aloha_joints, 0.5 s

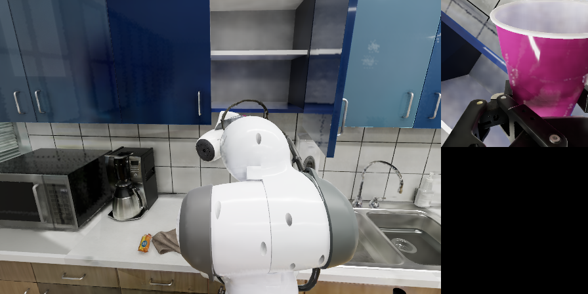R joints 1 -55 3 -154 -110 155 74, 461 -1 590, 93 -36 1, 29 74 -60, 69. Camera -463 37 781, 95 6 -29, 7 -100 0
[0.021, -0.957, 0.054, -2.686, -1.920, 2.698, 1.297, 0.78]

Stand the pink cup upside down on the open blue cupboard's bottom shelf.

[0.274, -0.859, -0.132, -2.391, -2.087, 2.726, 1.760, 0.78]
